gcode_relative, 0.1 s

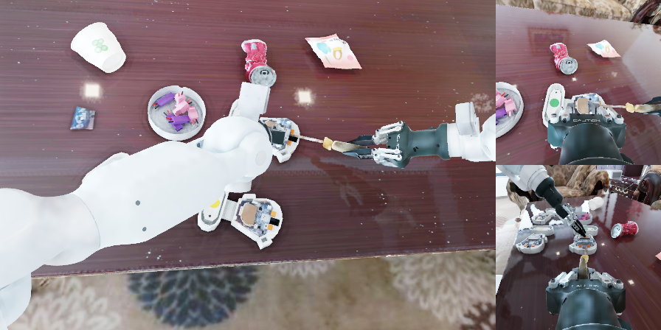R 569 -207 50, 22 78 -59, 96 -29 -2, 20. L 622 -47 43, 54 -40 -74, -34 -91 24, 40. Camera 156 200 866, 41 -21 -89, -10 -98 19

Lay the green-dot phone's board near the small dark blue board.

T1 G91 G1 X0.0 Y0.0 Z0.0 A0.0 B0.0 C0.0 S0.0
T2 G91 G1 X0.4 Y-0.7 Z-1.3 A0.0 B0.0 C0.0 S40.9
